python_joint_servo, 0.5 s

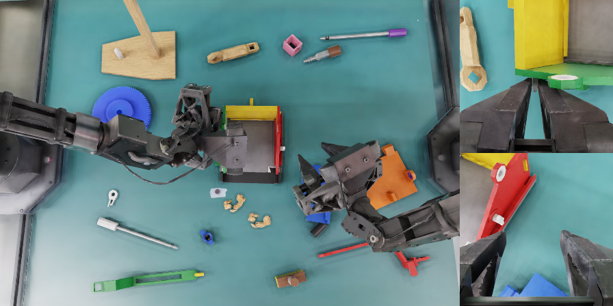R joints 31 14 41 -65 63 139, 5 -128 71, 73 39 -56, 46 -89 -1, 44. L joints -4 18 35 74 38 -53, 95 52 50, 58 -40 -71, -77 3 -64, 3. Camera -156 -7 792, 22 4 -97, 0 -100 -5
right.servo_j([0.545, 0.245, 0.723, -1.135, 1.105, 2.427])
right.gripper.move(0.044)
left.servo_j([-0.063, 0.307, 0.616, 1.299, 0.658, -0.920])
left.gripper.move(0.003)

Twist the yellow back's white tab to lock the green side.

left.servo_j([-0.190, 0.466, 0.609, 1.556, 0.980, -1.152])
left.gripper.move(0.000)
